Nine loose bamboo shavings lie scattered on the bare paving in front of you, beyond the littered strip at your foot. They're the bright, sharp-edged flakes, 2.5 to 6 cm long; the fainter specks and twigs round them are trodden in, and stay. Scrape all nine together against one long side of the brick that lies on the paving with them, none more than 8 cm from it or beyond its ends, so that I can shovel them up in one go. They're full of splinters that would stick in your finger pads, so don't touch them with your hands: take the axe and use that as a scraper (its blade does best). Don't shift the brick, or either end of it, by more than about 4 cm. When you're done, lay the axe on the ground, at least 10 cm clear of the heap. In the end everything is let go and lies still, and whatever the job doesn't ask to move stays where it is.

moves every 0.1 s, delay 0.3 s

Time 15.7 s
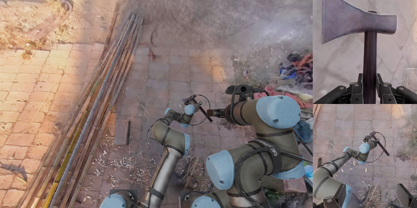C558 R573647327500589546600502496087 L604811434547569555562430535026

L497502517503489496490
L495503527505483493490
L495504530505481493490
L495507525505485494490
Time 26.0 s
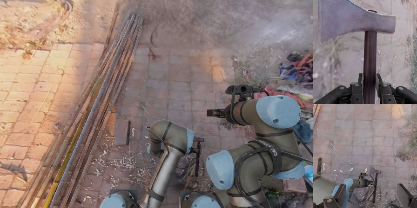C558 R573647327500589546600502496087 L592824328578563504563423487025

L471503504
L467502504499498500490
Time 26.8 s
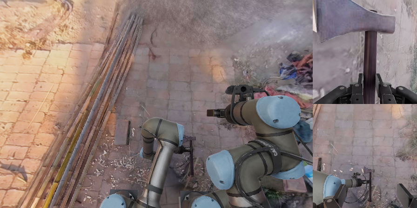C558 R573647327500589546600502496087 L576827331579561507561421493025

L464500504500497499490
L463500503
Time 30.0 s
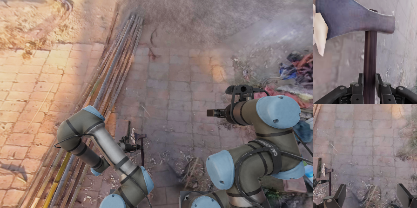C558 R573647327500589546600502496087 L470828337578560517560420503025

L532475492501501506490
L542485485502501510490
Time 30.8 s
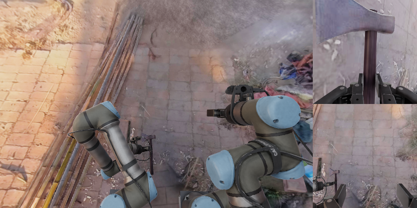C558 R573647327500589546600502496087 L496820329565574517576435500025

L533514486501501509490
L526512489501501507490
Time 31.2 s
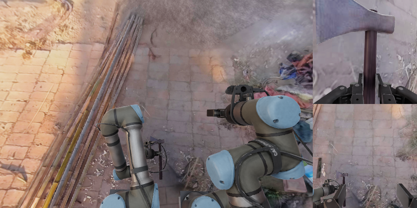C558 R573647327500589546600502496087 L512824323554582518584446498025

hold
hold
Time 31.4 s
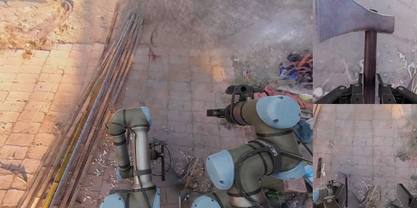C558 R573647327500589546600502496087 L516827321550585518586450497025

hold
hold
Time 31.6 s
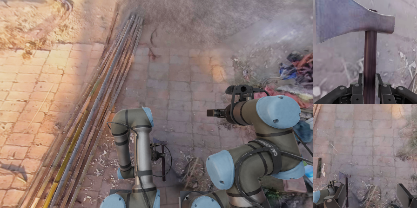C558 R573647327500589546600502496087 L516827321550585518587450497025

L500507500497501504490
L500515500493501509490
L500517501493501508490
L499514501496500504490
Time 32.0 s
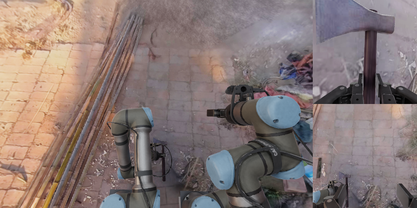C558 R573647327500589546600502496087 L516827320549585518587450498025

L499508501
L500504499
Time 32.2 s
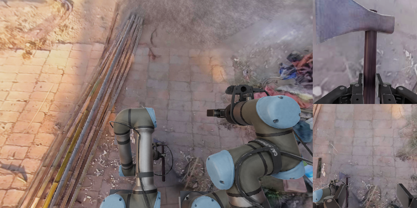C558 R573647327500589546600502496087 L516831320543589512590457500025

hold
hold
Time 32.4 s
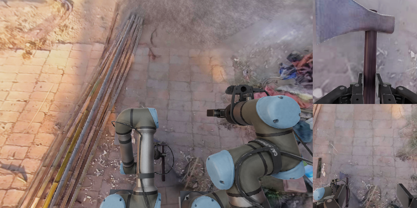C558 R573647327500589546600502496087 L516833321543590512590457500025

hold
L500500499500500501524
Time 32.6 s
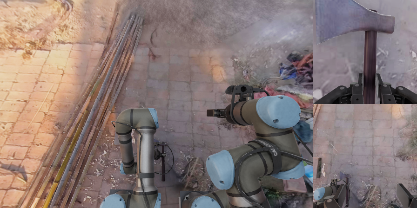C558 R573647327500589546600502496087 L516833321543590512590457500025

L500500499500500501524
L495489498500500500533
L489477498500500500526
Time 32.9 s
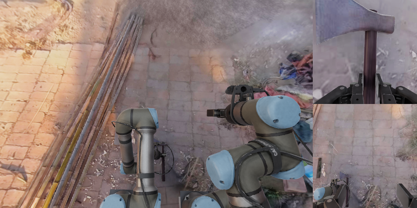C558 R573647327500589546600502496087 L516833321542590512590457500025

L496458498500500500524
L507448499500500500513
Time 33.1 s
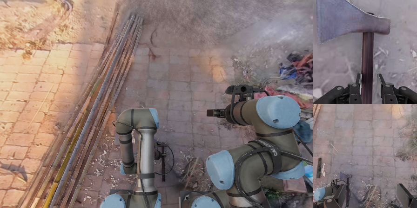C558 R573647327500589546600502496087 L516833320542590512591458500037

L523441501500500500520
L530442502500500500511
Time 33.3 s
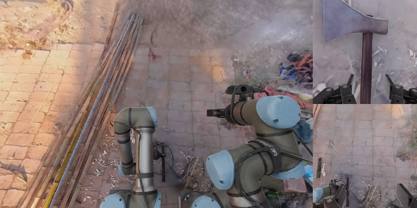C558 R573647327500589546600502496087 L514826320542590512591458500058

L529452503500500500520
L522463502500500500512
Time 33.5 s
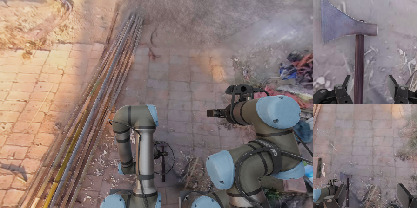C558 R573647327500589546600502496087 L517815320542590512590457500068

L511482501500500500510
L505492500
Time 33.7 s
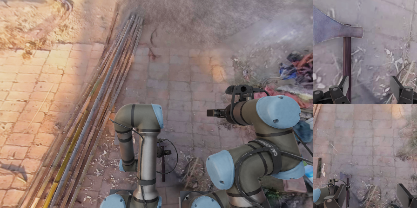C558 R573647327500589546600502496087 L524805320542590512590457500078

hold
hold
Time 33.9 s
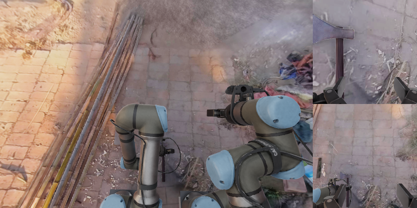C558 R573647327500589546600502496087 L526801321542590512590457500087

hold
hold
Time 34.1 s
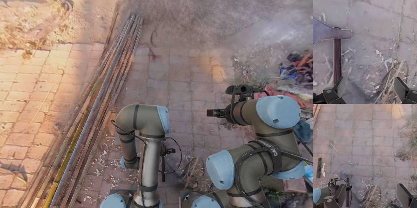C558 R573647327500589546600502496087 L526800321542590512590457500088

hold
hold
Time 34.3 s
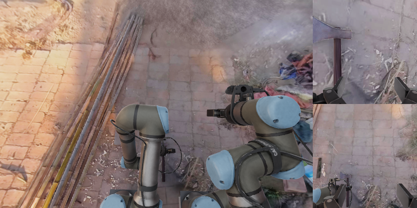C558 R573647327500589546600502496087 L526800321542590512590457500088

hold
hold
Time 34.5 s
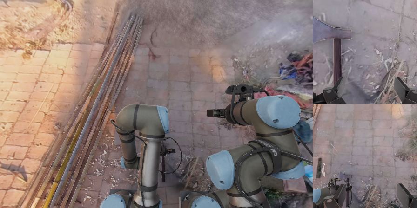C558 R573647327500589546600502496087 L526800321542590512590457500088

hold
hold
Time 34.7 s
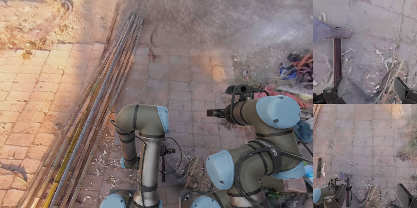C558 R573647327500589546600502496087 L526800321542590512590457500088

hold
hold
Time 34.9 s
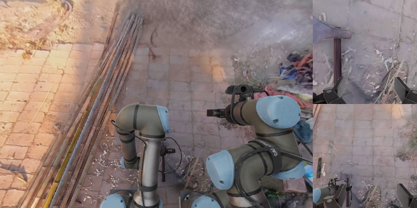C558 R573647327500589546600502496087 L526800321542590512590457500088

hold
hold
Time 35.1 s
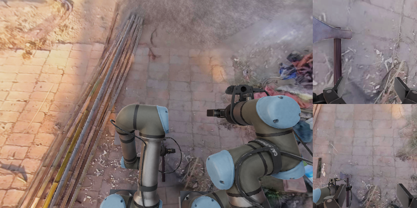C558 R573647327500589546600502496087 L526800321542590512590457500088

done
